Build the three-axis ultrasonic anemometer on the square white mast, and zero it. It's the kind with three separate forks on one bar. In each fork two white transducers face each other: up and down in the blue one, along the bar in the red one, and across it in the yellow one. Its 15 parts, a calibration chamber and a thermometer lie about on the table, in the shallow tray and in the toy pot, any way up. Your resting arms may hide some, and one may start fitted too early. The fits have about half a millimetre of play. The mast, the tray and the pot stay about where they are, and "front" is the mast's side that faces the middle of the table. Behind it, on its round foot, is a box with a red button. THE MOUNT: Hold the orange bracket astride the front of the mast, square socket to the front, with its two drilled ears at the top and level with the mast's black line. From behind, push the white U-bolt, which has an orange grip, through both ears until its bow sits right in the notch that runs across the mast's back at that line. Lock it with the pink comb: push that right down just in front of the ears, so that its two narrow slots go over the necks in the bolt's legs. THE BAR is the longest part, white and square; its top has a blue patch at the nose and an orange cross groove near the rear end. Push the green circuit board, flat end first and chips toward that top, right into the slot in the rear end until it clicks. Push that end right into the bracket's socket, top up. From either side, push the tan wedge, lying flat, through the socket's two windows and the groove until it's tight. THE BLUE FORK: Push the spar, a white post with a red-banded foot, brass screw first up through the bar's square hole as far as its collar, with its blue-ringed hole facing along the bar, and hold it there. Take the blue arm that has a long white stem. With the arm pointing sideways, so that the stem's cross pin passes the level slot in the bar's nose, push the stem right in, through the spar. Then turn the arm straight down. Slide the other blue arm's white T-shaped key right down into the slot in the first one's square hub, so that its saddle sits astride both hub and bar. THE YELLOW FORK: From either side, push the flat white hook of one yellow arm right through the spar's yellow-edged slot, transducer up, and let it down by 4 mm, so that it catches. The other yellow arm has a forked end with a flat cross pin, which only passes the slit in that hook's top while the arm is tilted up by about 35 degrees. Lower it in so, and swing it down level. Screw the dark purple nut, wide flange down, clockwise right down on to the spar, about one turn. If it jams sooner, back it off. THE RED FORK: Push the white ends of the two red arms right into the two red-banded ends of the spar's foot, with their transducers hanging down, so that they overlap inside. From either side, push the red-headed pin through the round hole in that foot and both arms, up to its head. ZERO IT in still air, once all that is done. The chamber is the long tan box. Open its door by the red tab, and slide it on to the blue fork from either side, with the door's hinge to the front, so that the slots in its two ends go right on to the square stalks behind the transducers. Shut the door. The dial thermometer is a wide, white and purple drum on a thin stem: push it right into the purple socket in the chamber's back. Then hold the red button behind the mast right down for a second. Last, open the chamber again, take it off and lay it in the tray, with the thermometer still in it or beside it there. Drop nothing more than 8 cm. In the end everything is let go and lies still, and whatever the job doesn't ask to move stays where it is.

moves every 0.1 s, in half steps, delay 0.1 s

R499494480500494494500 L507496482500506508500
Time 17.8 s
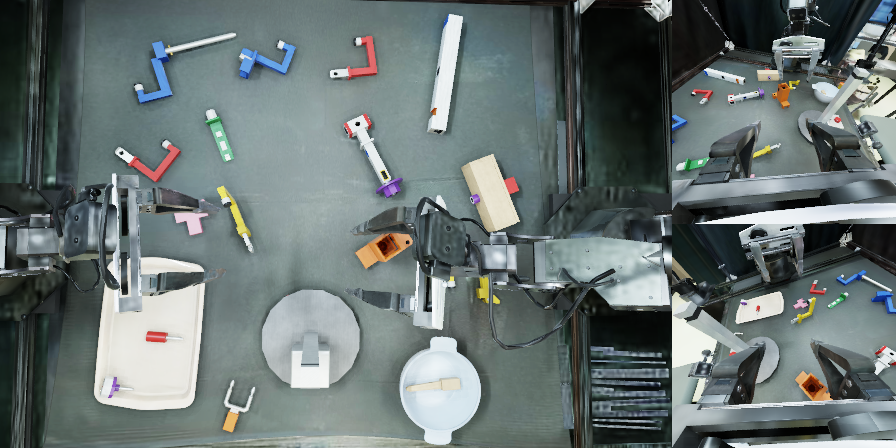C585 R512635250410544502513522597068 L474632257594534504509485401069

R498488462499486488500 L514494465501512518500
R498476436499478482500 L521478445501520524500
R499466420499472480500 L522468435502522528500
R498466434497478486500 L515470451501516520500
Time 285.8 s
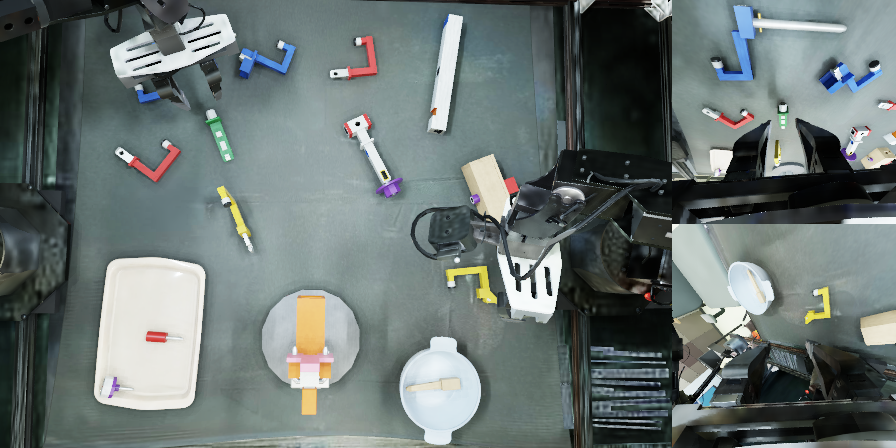C585 R565639238508584446522551583053 L461658309506598480594501534036

R503504546517470521500
R501504546515470521500
R501504546515470519500
R501502546517468519500
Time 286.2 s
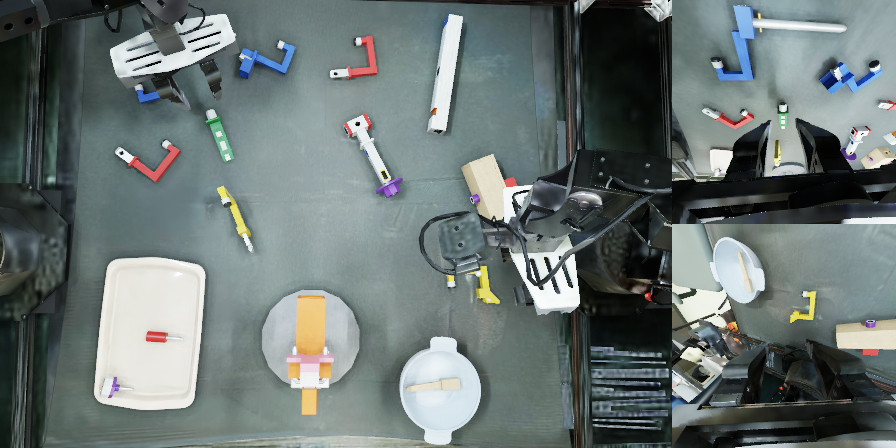C585 R568640243509590457496544590053 L461658309506598480594501534036

R501500548517468517500
R501500548517468517500
R499498550517468515500
R501498550517468515500
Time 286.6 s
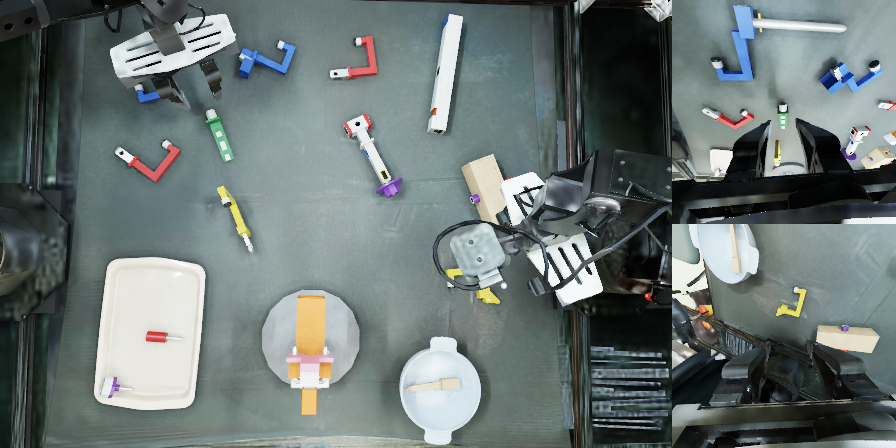C585 R570640249510594468471533590053 L461658309506598480594501534036

R499496550517468515500
R499496550517466513500
R499496550519466511500
R499494550519466511500
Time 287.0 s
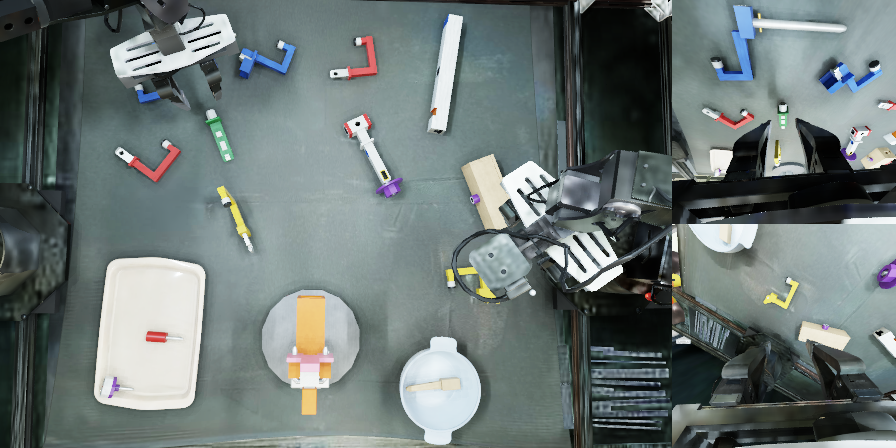C585 R572639256510598481447522582053 L461658309506598480594501534036

R499492550517466509500
R499490552517466509500
R501490552518466507500
R499488554518466507500
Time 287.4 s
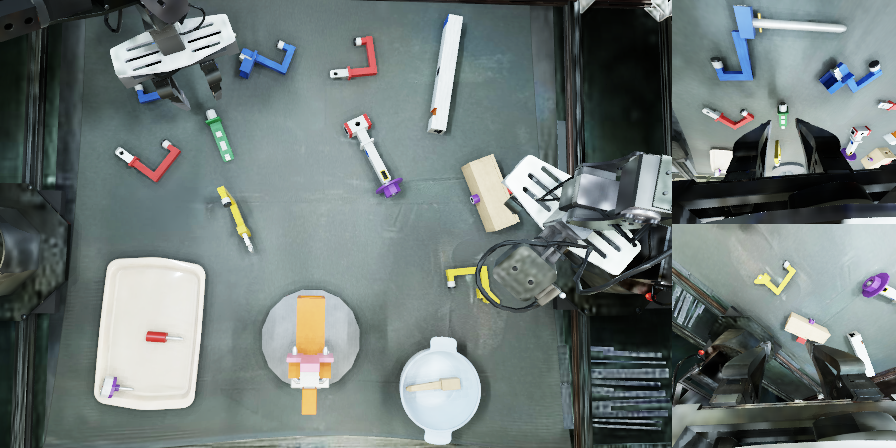C585 R574638263509599493427511568053 L461658309506598481594501534036

R499486552518466505500
R501486552518466503500
R501484554520468501500
R499482552520468501500
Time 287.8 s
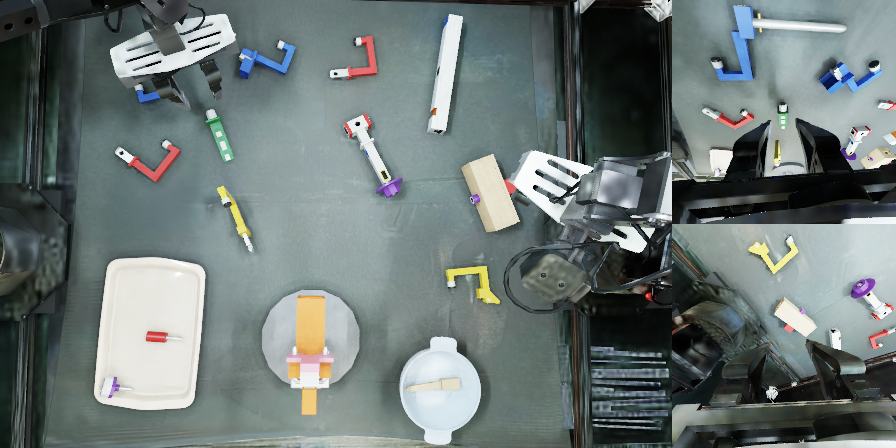C585 R575635270507600507412503548053 L461658309506598481594501534036

R498488538512480501500
R498488534510484499500
R498488534512484499500
R498488534512484499500
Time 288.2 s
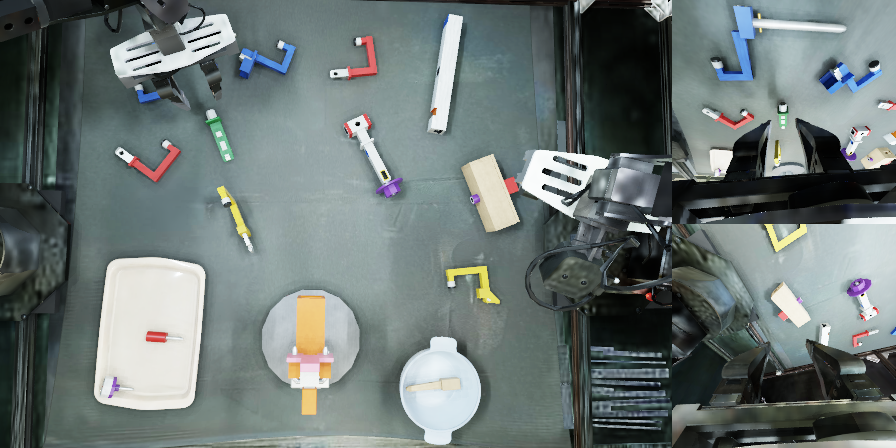C585 R576632275506599516405500533053 L461658309506598481594501534036

R496490528508488502500
R498494526508492500500
R496492528508492500500
R496492528508490500500
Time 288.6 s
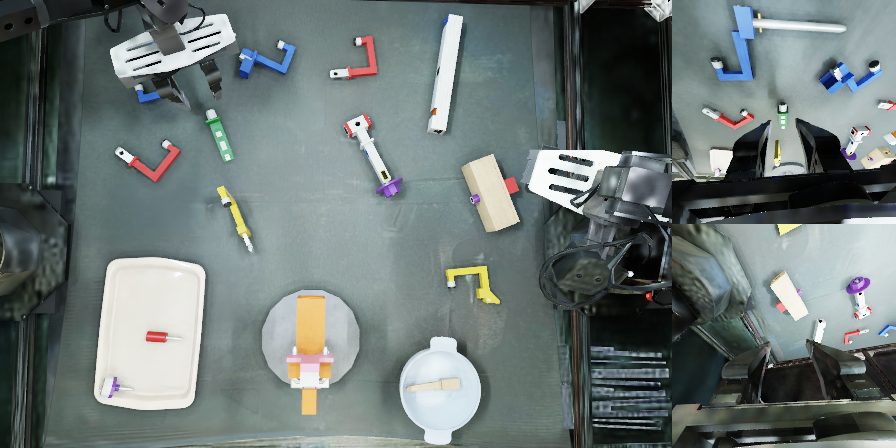C585 R576630278504597522403499523053 L461658309506598481594501534036

R496492526508490500500
R495494522504496500500
R495498516
R495498514
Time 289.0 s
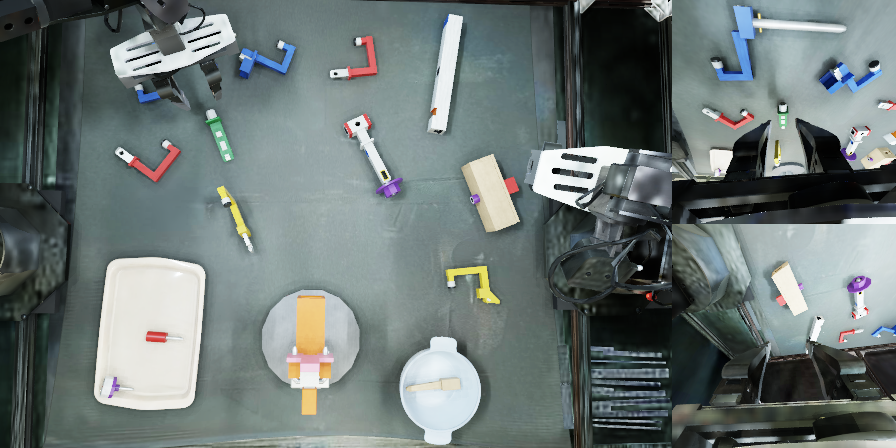C585 R577629279504596526401500516053 L461658309506598481594501534036

R495500514
R495500514
R495500514
R495500514
R495500514
R495500514
R495500514
R495500514
R495500514
R495500514
R495500514
R495500514 L502510500
R495500514 L502522496
R495500514 L502532496
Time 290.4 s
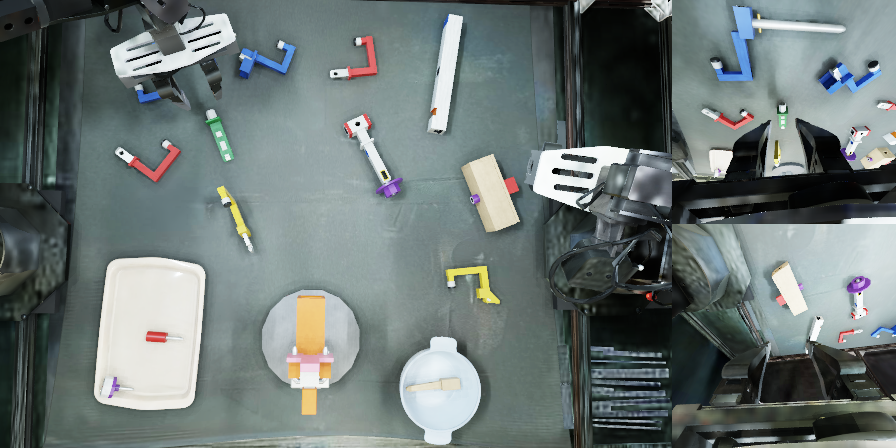C585 R577629279504596526401500515053 L461658309506598481594501534036

R495500512 L500540494
R495500514 L500540492
R495500514 L500538492498500500500
R495500514 L499532490
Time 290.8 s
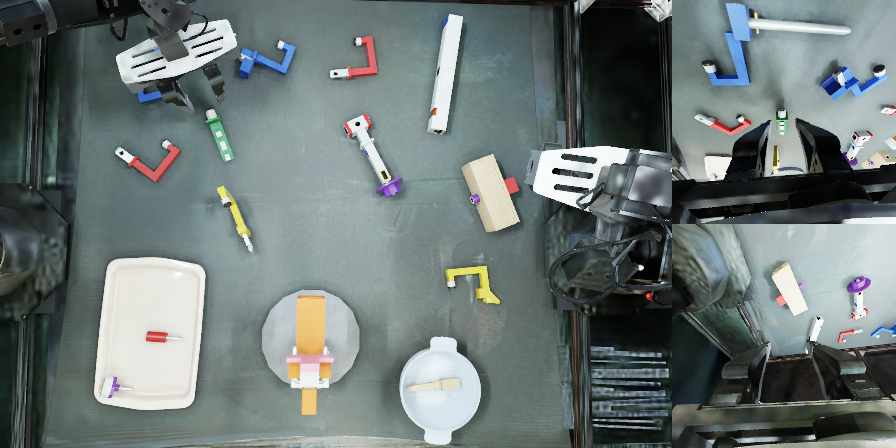C585 R577629279504596526401500515053 L461663309507598482594500535036

R495500514 L500530492
R495500514 L499530490
R495500514 L499526490
R495500514 L499524490
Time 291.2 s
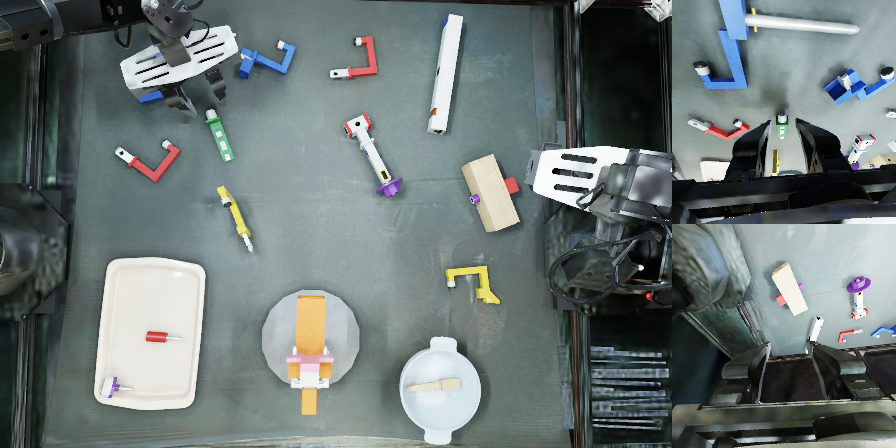C585 R577629280504596526401500515053 L461666309508598482593499536036

R497502512 L501526490
R497500512 L501524490
R497502510 L499520490
R497502510 L500516492
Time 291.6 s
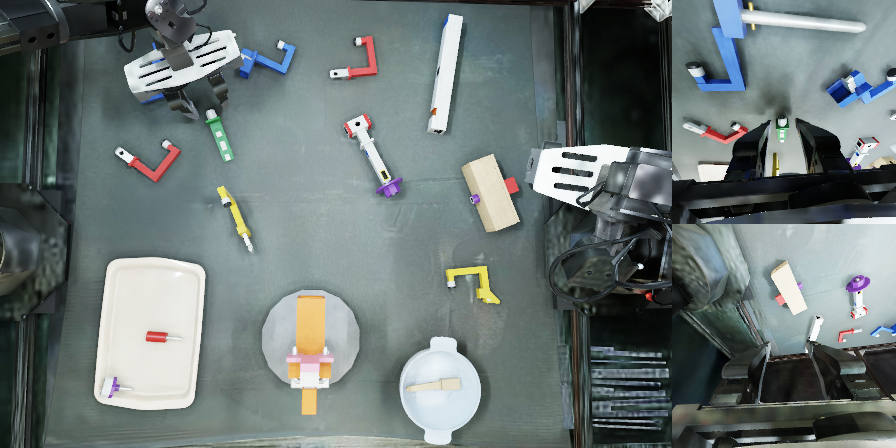C585 R576629280503596526401499515053 L461668308508598482593499536036

R497502510 L498514492
R497502510 L498514492
R497502510 L498512492
R498502508 L498512492
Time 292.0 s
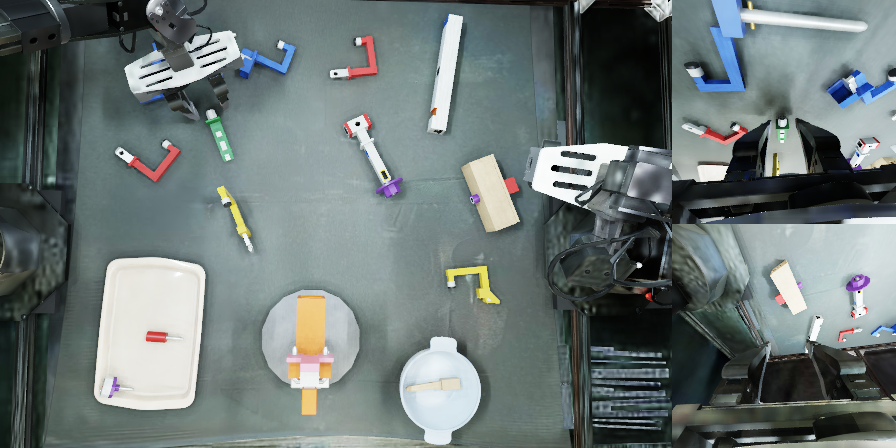C585 R576629280504596526401499516053 L461668308508598482593499536036

R498502506 L498512492
R498502506 L500512492
R500502506 L500512492
R500502506 L500508494
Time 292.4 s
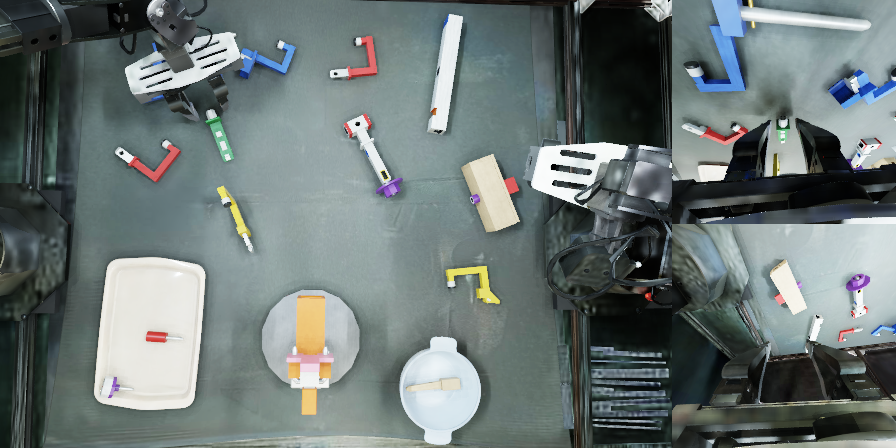C585 R576629280504596526401499516053 L461669308507598482594500535036

R498500506 L500506498
R500500504 L498506498
R500500504 L500504498
R500500504
R500500504
R498500504 L500504498
R498500504 L500504498
hold
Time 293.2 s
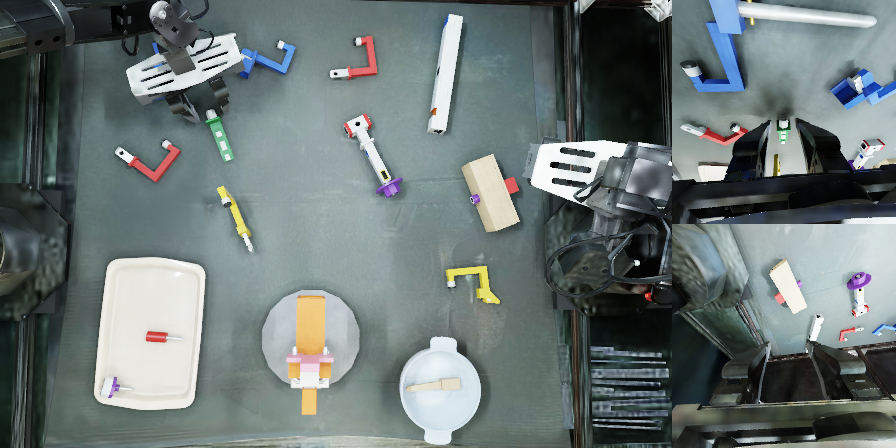C585 R576629281504596526401499517053 L461669307507598481594500535036

hold
L500500500500500500464
L500500500500500500464
L500500500500500500478
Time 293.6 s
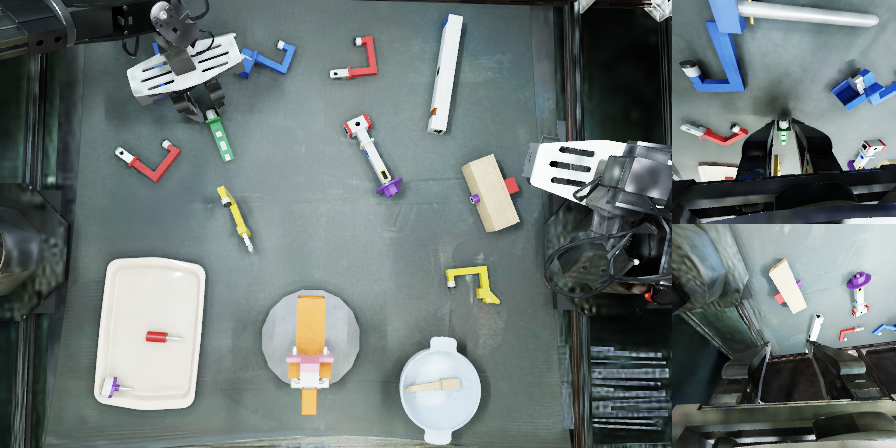C585 R576629281504596526401499517053 L461670307507598481594500535018

L500500500500500500488
L500500500500500500488
L500500500500500500488
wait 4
R489506511 L500484500
R477512521 L500468500
R464522538 L502456502
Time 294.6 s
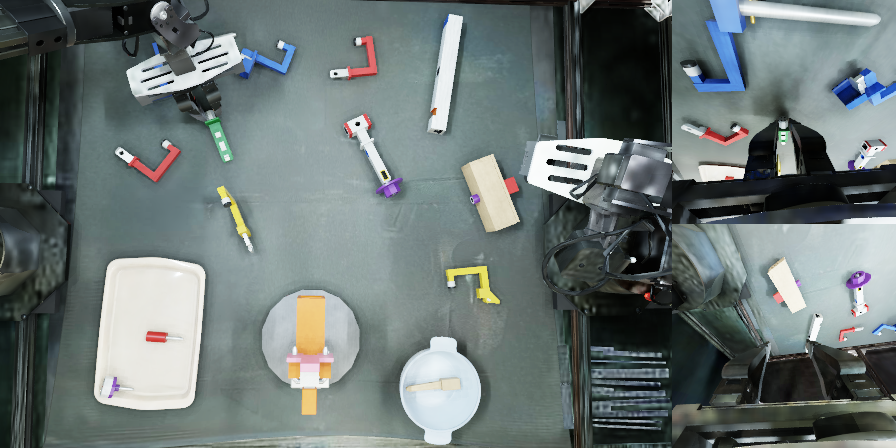C585 R575630282504596526401500517053 L461669307506598480594501535013

R453528547 L504444506
R451532555 L506456508
R451536559 L506470508
R459532552 L509480510506498496490
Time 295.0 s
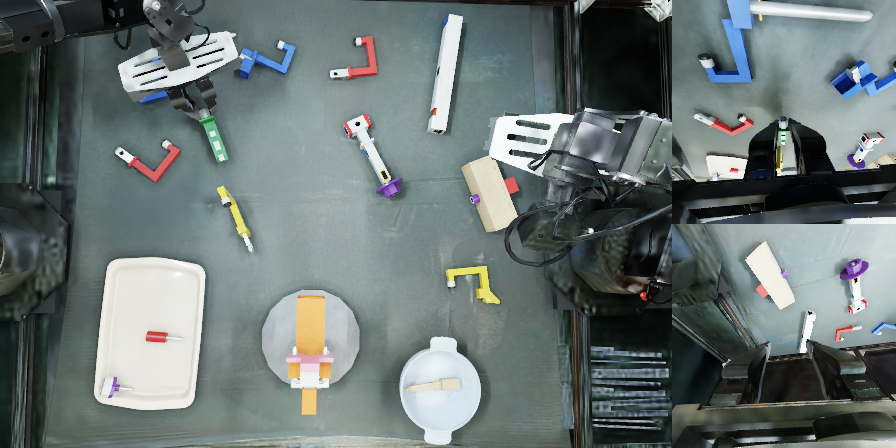C585 R567635290505597526402500517053 L460665306505598479594502534013

R463534554 L508482508
R465538556 L508482508
R469538556 L506484508
R473540558 L506484508
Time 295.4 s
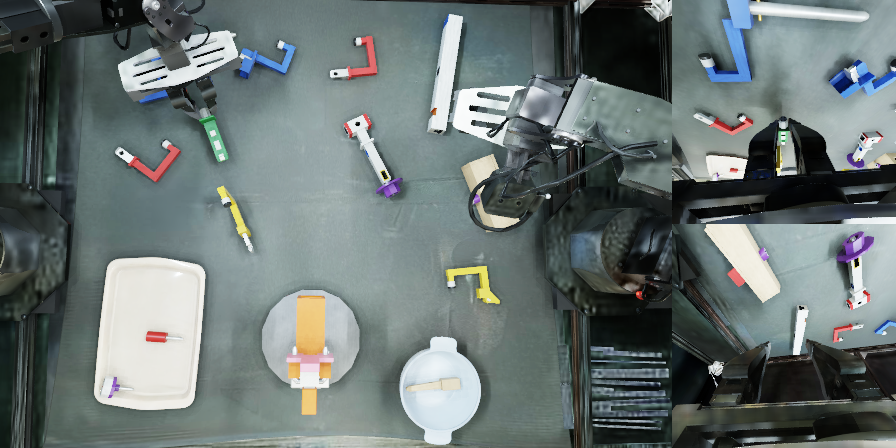C585 R560642300505597525402501517053 L460664306505598480594502534013

R473540558 L506484506
R477536553 L506484508
R483530545 L506484508
R488526537 L506484508
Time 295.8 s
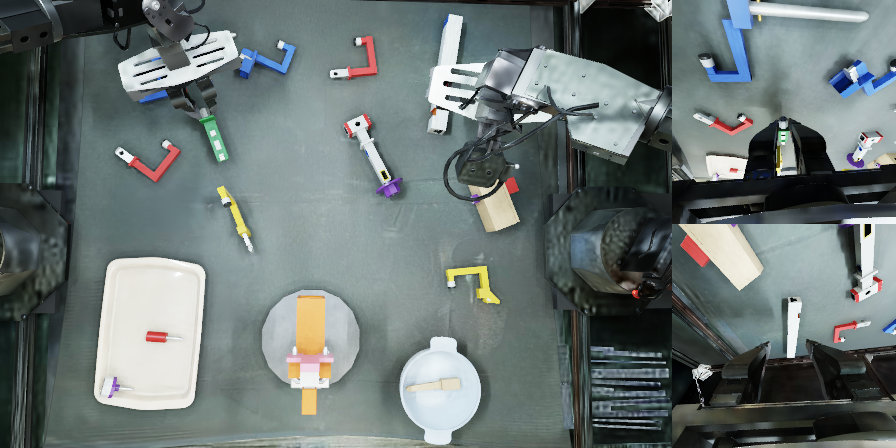C585 R556650310506597525402501517053 L460664306505598480594502534013

R490520531 L506484508
R493514524 L506484506
R495506516 L506484508
R495504514 L504484508
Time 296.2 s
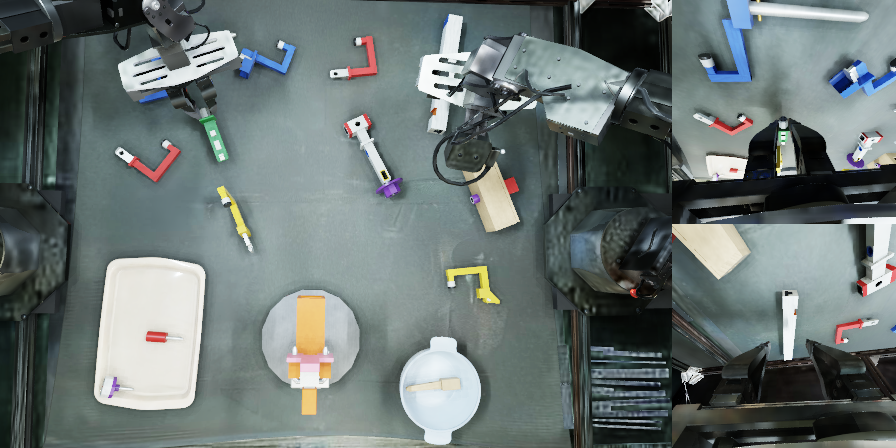C585 R555654315506597525402501517053 L460664306505598480594502534013

R497502512 L504484508
R497502512 L506484508
R497502512 L506486508
R497502514 L504484508
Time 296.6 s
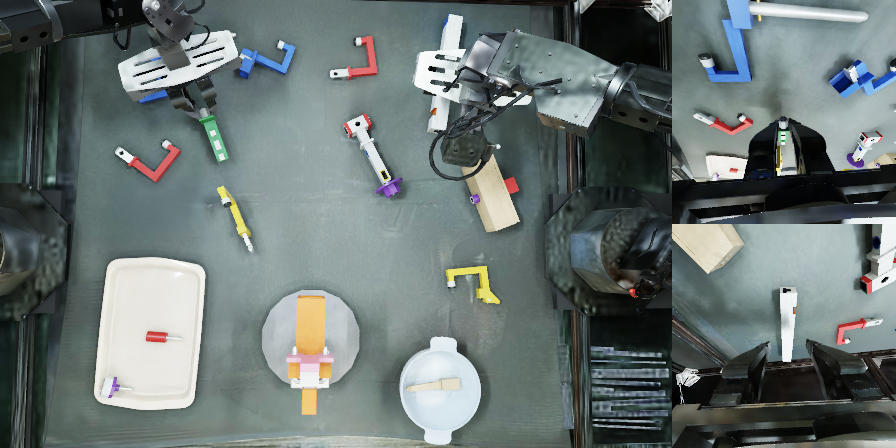C585 R554657317505597525402501517053 L460664306505598480594502534013

R499500510 L506484506
R498496506 L504486508
R498492502 L504486508
R498494500 L504486508
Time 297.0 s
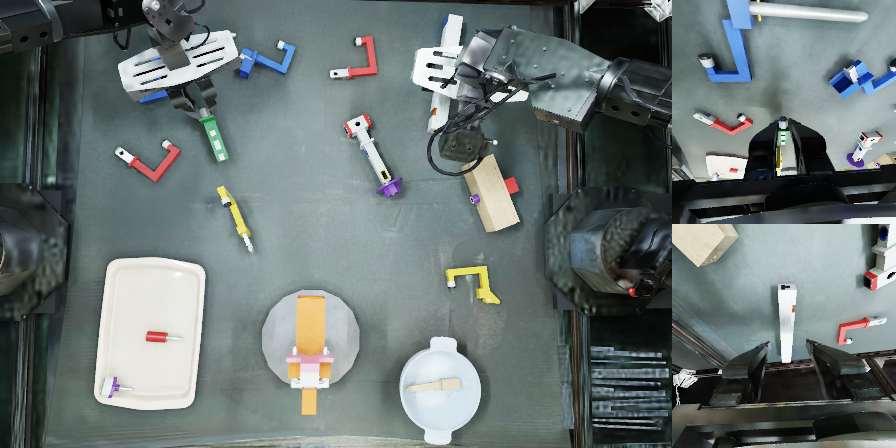C585 R554658318506597525402501517053 L460664306505598480594502534013

R498492500 L506484508
R498492502 L506484506
R498490500 L504488506
R498492500 L504490506
R500492500 L502490506
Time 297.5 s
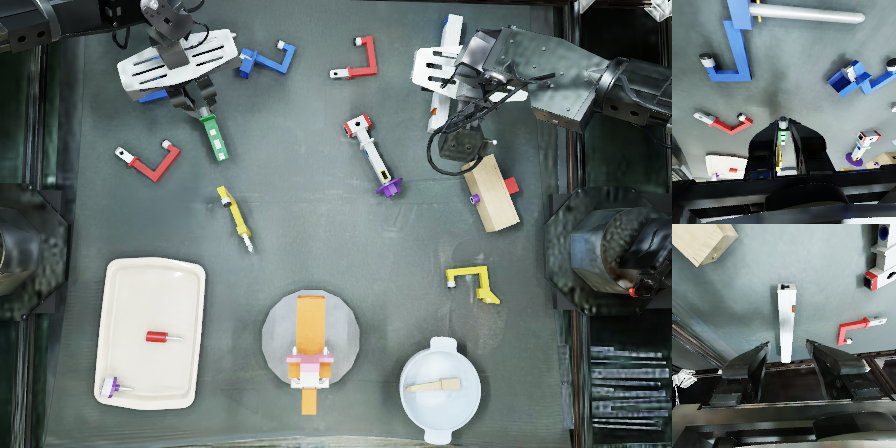C585 R554658318505597525402501517053 L460664307506598480594501534013

R498490502 L504490506
R500492500 L504490506
R500492500 L504490504
R500490500 L504490506
R500490500 L504490504
R500492500 L504492504
R500492500 L504492504
R500490500 L502494504
R500490500 L502494504
R500490500 L502494504
R500490500 L502494504
R500492500 L504494506
R500492498 L502494504
R500494500 L502494504
R500492500 L502494504
R500494500 L502494504
R500494500 L502494504
R500494500 L502496504
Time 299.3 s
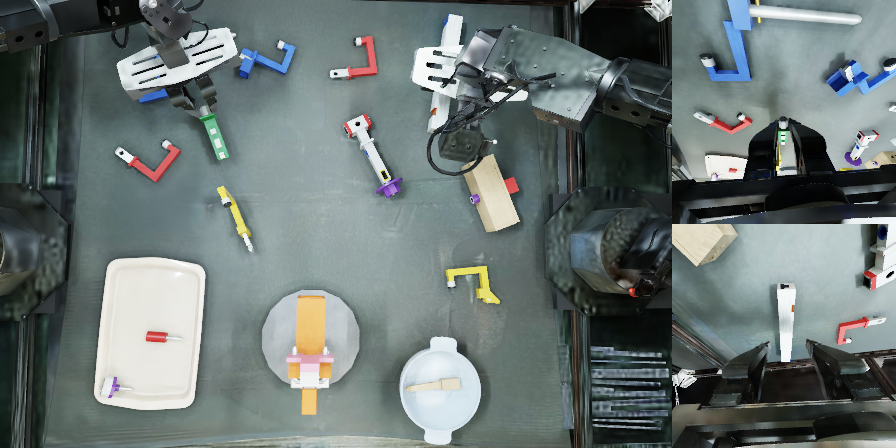C585 R554658318505597525402501517053 L461663307506598481594501534013

R500494500 L502496502
R498492500
R500494500 L502498502
R500494500
R500494500 L502498502
R500492500
R500494500 L502496504
R500492500
R498492500
R498492500
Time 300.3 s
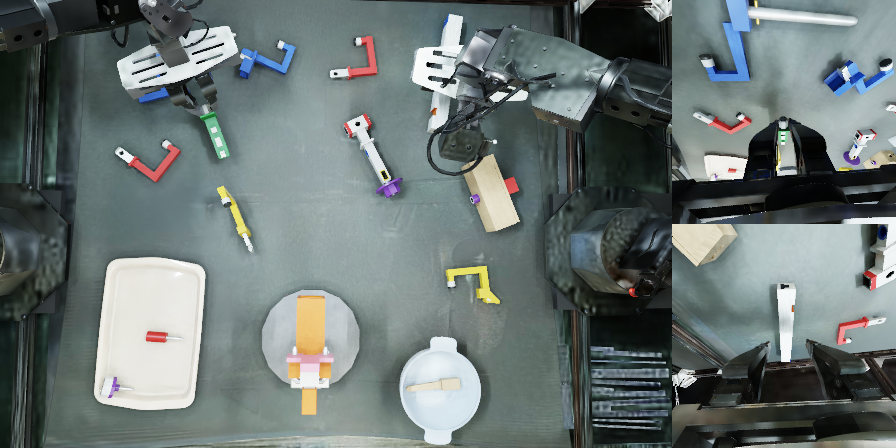C585 R554658318505597525402501517053 L461662307507598481594500535013

R498492500
R500506502
R500518506
R504530506
R510540503
R512538501498502498500
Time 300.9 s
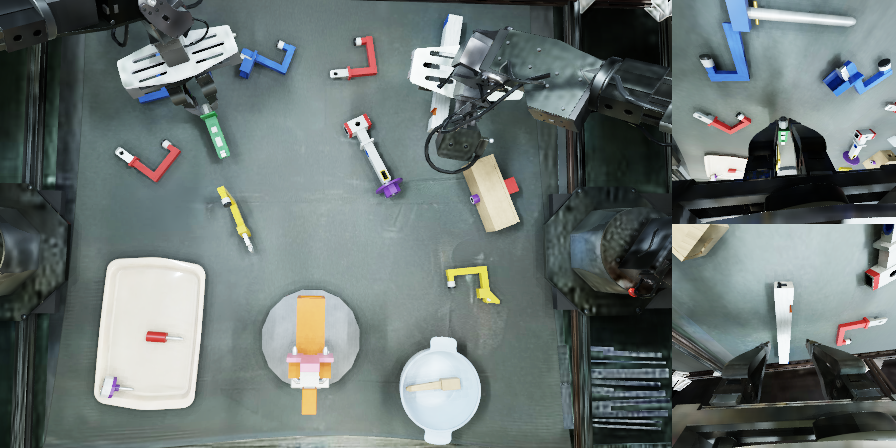C585 R553661320504596526401499516053 L461662307507598481594500535013

R510534501
R510528499
R510524499
R510522499
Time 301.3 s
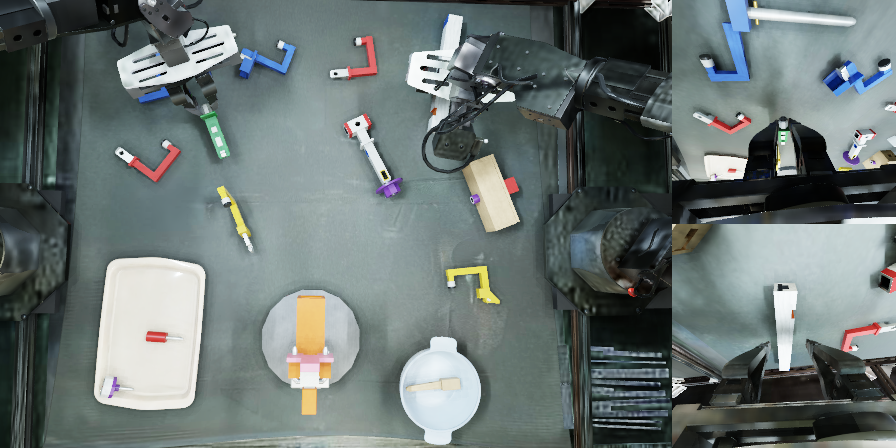C585 R554665321504596526401500516053 L461662307507598481594500535013

R508516498
R508516498
R508518498
R510516497
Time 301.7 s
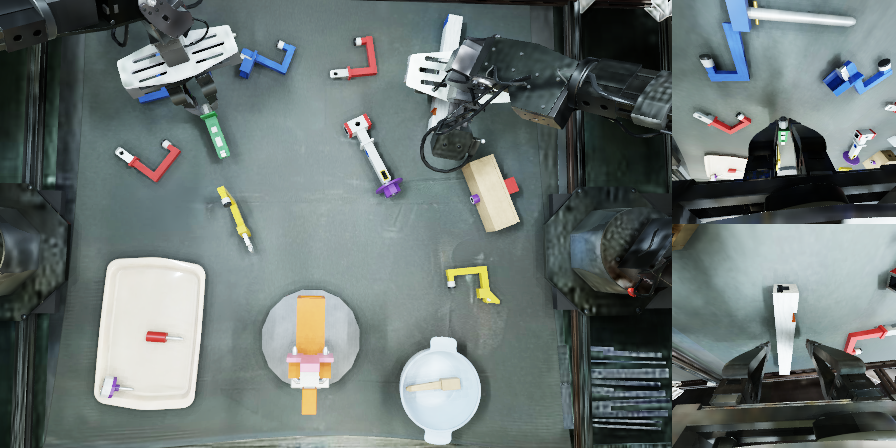C585 R554668321504596526401500516053 L461662307507598481594500535013

R510510497
R508506496
R508506496
R508504494
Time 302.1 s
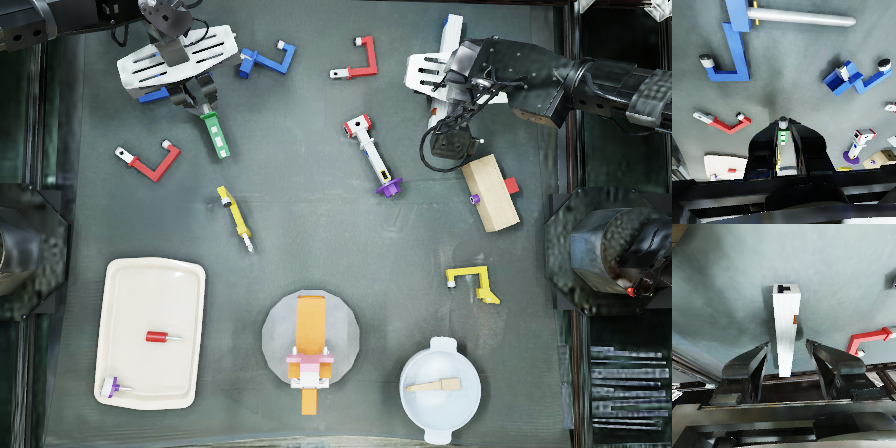C585 R554669322504596526401500516053 L461662307507598481594500535013

R506504494
R508504494
R508502496
R508504496
R508502496
R508502496
R508502494
R508502496
R506502494
R508502496
R506502496
R506502494
R508502496
R508502496
R506502494
R506504494
R508504496
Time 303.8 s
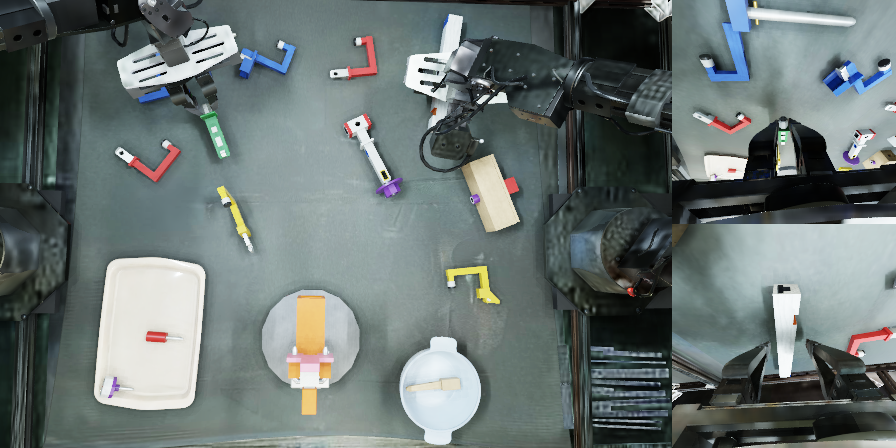C585 R554669322504596526401500516053 L461662307507598481594500535013

R508502496
R508502496
R508502496
R506502494
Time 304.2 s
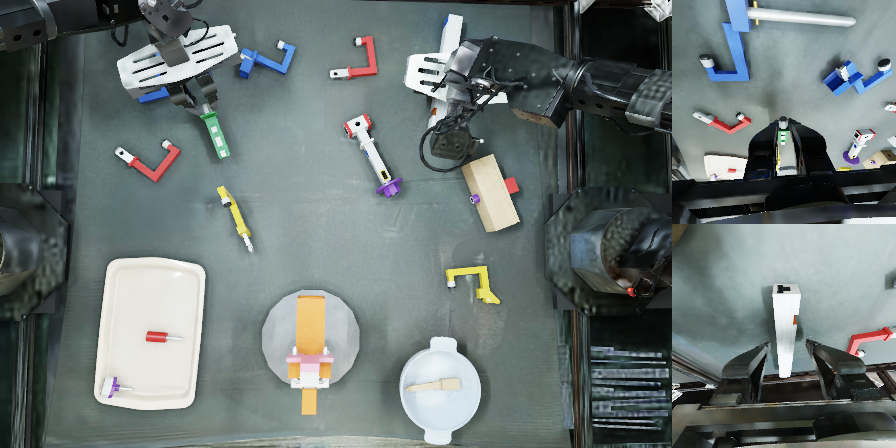C585 R554669322504596526401500516053 L461662307507598481594500535013

R508502496
R506504494
R506502494
R508502496
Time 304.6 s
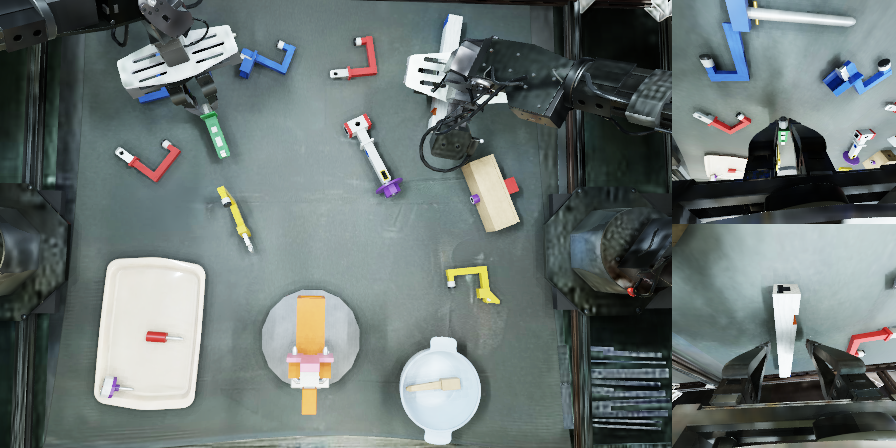C585 R554669322504596526401500516053 L461662307507598481594500535013

R508502496
R506502494
R508502496
R508502496
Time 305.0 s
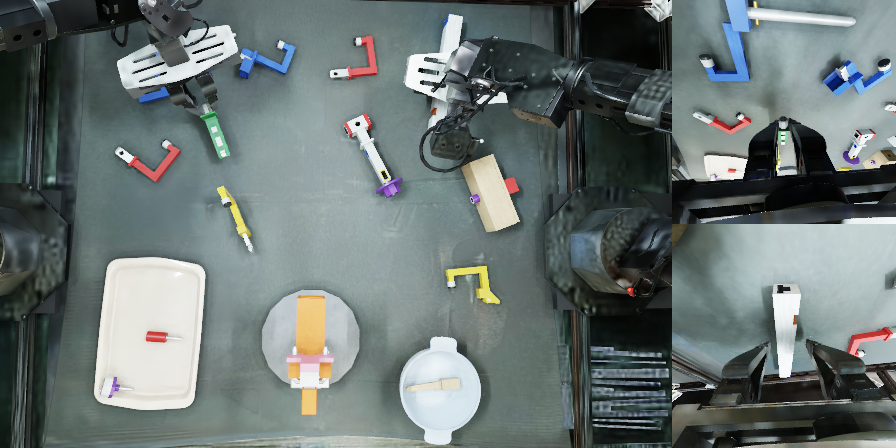C585 R554669322504596526401500516053 L461662307507598481594500535013

R506502494
R506502494
R508502496
R508502496
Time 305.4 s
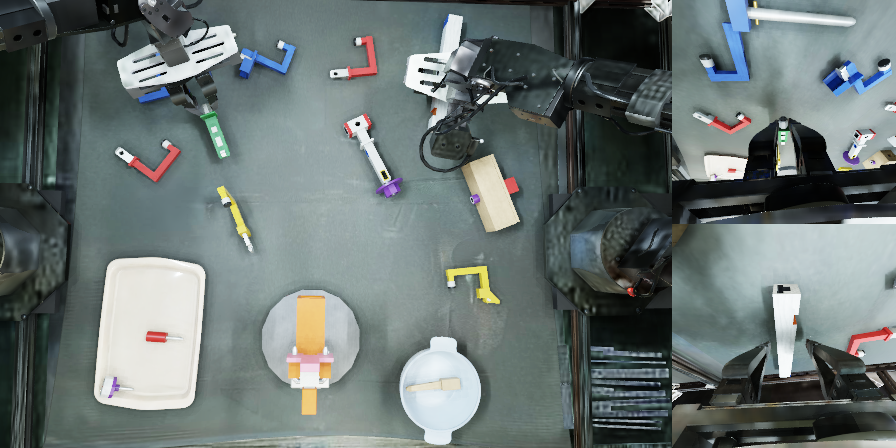C585 R554669322504596526401500516053 L461662307507598481594500535013

R508502496
R506502494
R508502496
R506502496
R506502498
R504500498498500500460
R504500496498500498460
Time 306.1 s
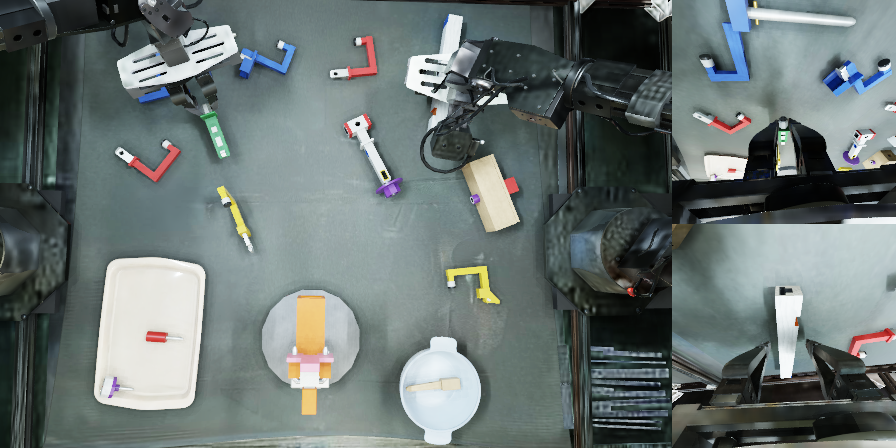C585 R554670322504597526401500517047 L461662307507598481594500535013

R502500498498500500460
R502500498500500500477
R502500498500500500477
R502500498500500500477
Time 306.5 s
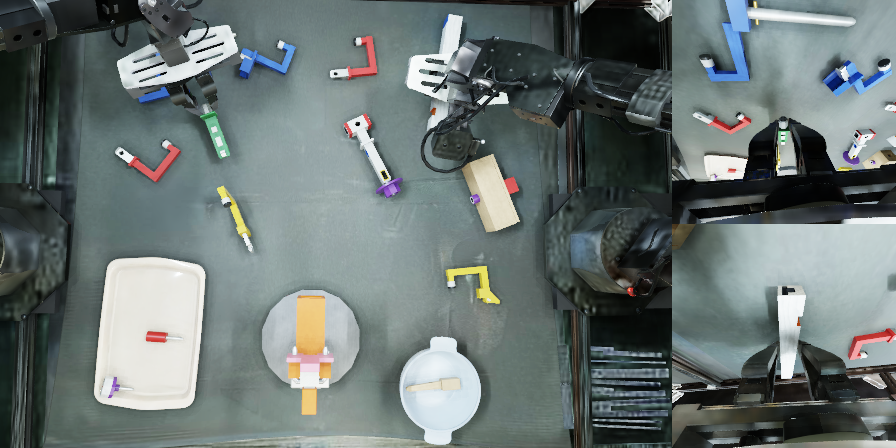C585 R555670321505597525401500517024 L461662307507598481594500535013

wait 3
R502502498
R502502496
hold
R502480498
R504462498
R509440485500504500490
R513428475502508502490
R512424459506516502490
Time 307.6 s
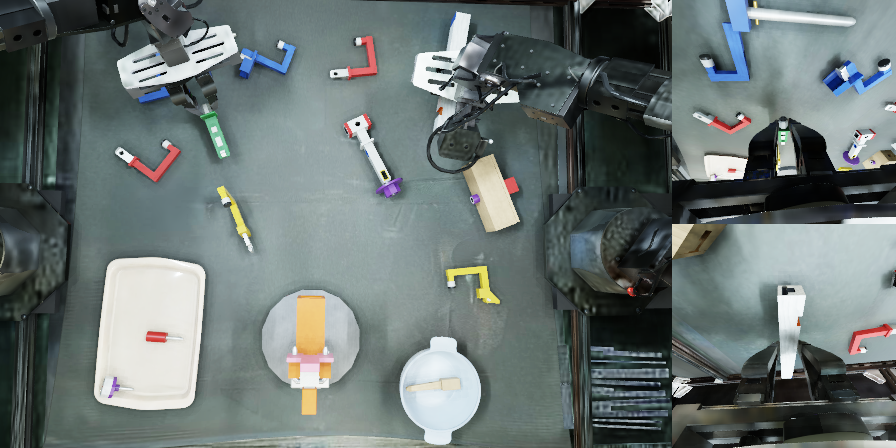C585 R557664320506597525402502519024 L461662307507598481594500535013

R511428445510524499490
R503444446508520498490
R495446448510524497490
R493442448514532499490
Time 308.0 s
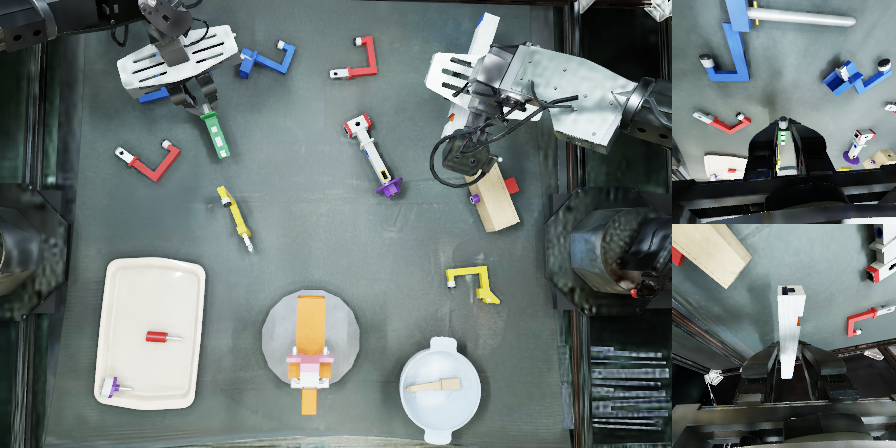C585 R559653312510596528406500533024 L461662307507598481594500535013

R483436449518536503490 L507492490494490500490
R475434453520534503490 L515484479490480501490
R469436456522534505490 L524474471486470501490
R465436458522534507490 L528466464486466499490
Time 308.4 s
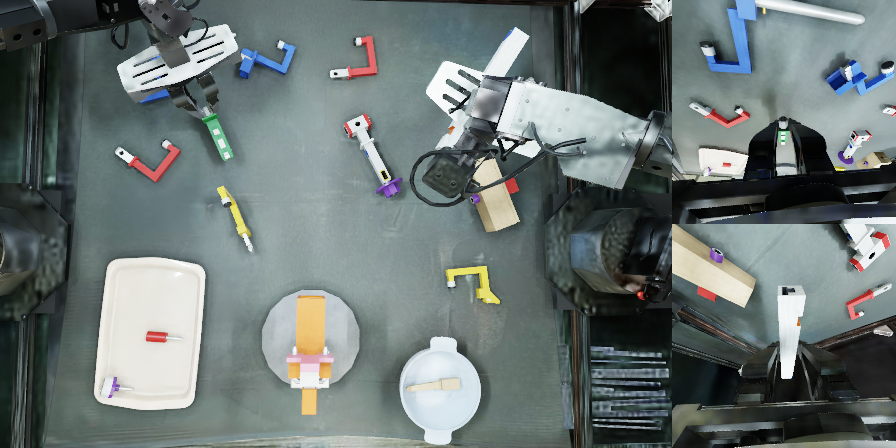C585 R558644304517593534417496555024 L462661305508597478590502543013

R465438458523532511490 L532464460484464499490
R464440460525532511490 L532462460484464499490
R463444458525532513490 L530462458482464501490
R461446456525530515490 L529460456480464501490
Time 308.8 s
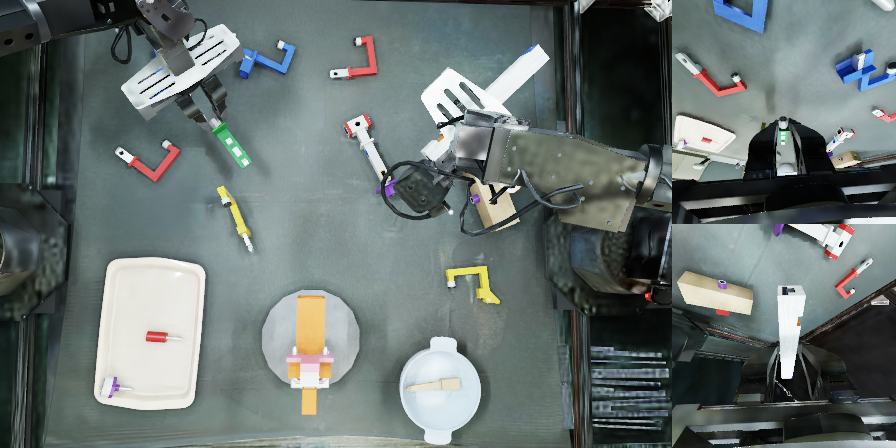C585 R553634297521588541432483571024 L467656299513595471578509562013

R459450454525530515490 L529458456478466501490
R457452454527530516490 L529456454478466501490
R457454452527528518490 L529454454478468503490
R455454449527526520490 L527456454478468505490
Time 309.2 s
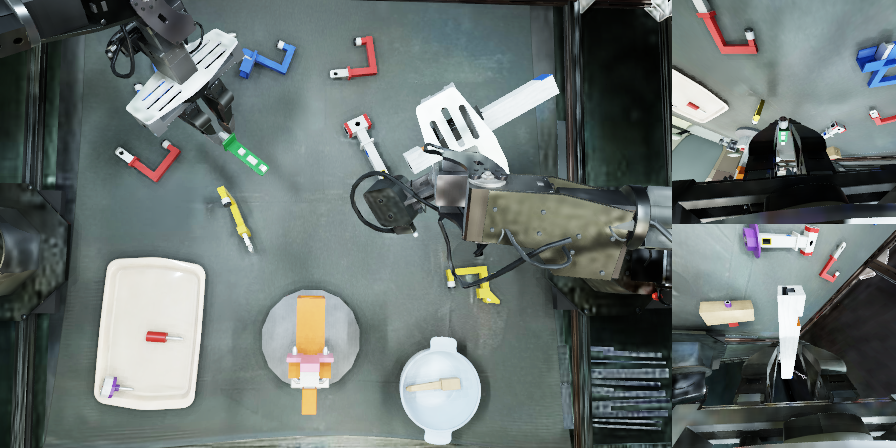C585 R548626289523584550450466580024 L471649292518591463561519577013

R455458449525526521490 L527454454476468505490
R453460445525526523490 L525452452474468506490
R451462443525526525490 L525450450474468508490
R448466439525526525490 L523450451472470508490
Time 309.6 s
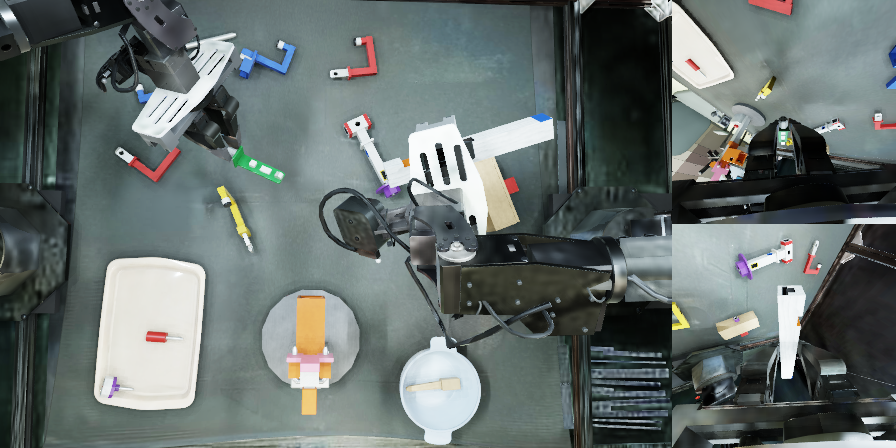C585 R541621280523578558471449581024 L475641285522586454543533584013

R442472435523524525490 L523448449472472508490
R438480435523522525490 L521448449471472510490
R455486457515512517490 L514464465480482505490
R460494468511506511490 L514464465480484507490
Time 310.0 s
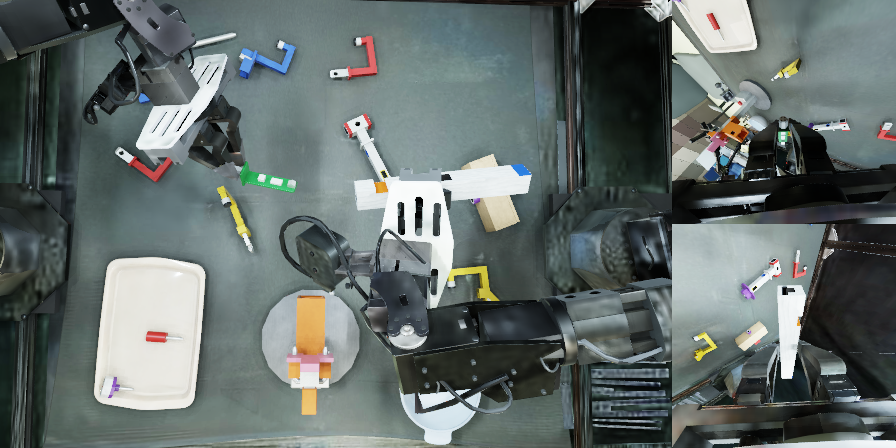C585 R532618270523573564490436576024 L478633277526580446525549584013

R459500476509504510490 L514458459477478511490
R469498482507502510490 L515446447471476514490
R481492487504500508490 L513446449471478512490
R492488492502500506490 L510460463478486507490
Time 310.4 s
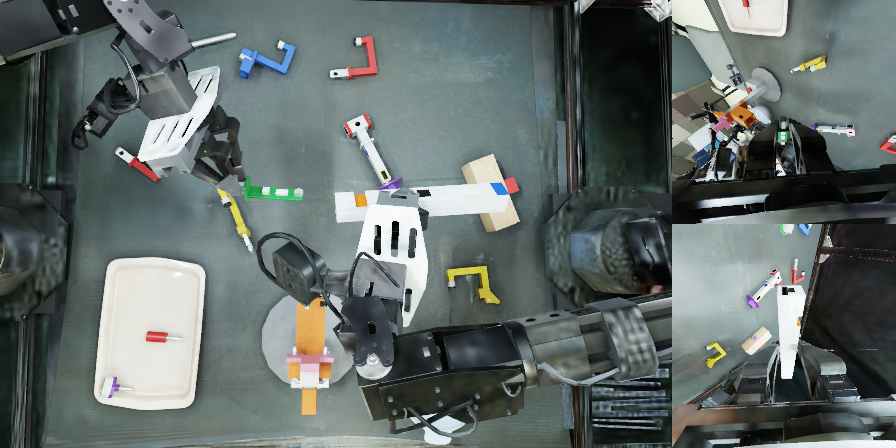C585 R527619267523572566494433574024 L480626271528574439509561579013

R494490494 L508466469482490507490
R494488494 L506468472482490507490
R494488492 L506470472484490507490
R494490494 L507474476486492507490
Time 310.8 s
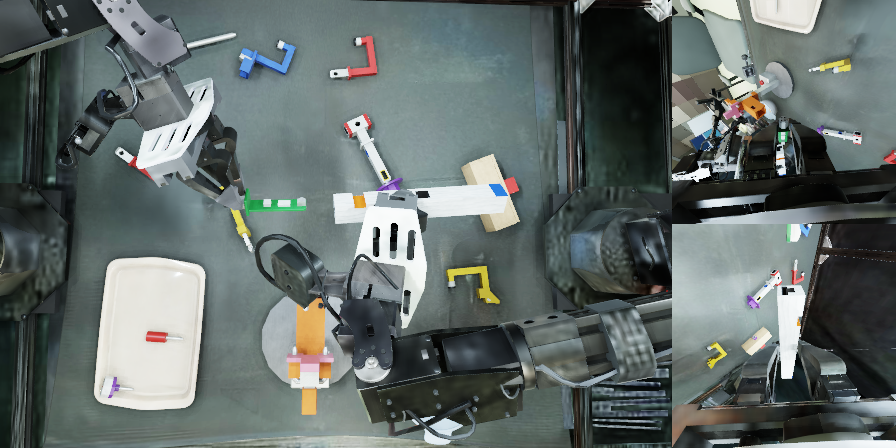C585 R527619267523571566494433574024 L480621266529569434500569572013

R494490494 L507478478488494505490
R494490494 L511486485490498503490
R494490494 L515490489494498500490
R494490494 L519494491
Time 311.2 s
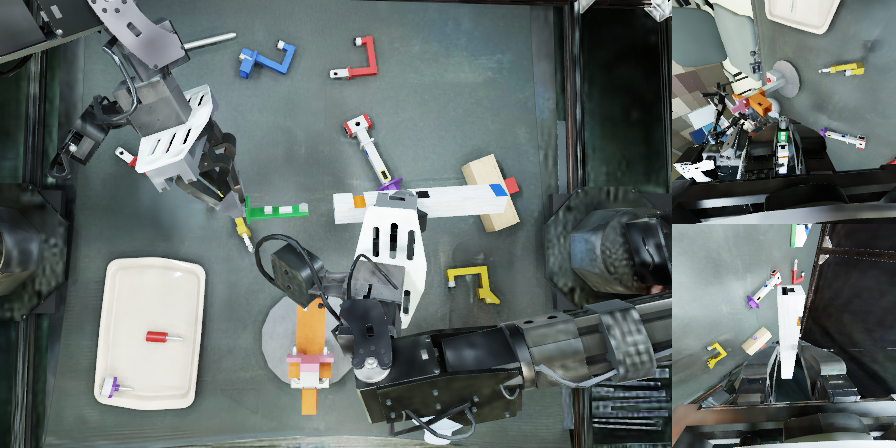C585 R527619267523571566494433574024 L481618264530567432496572569013

R494490494 L522496493494498502490
R494490494 L518502493494500502490
R494488494502498506490 L512506495494500504490
R494488494502498506490 L508506494494500502490
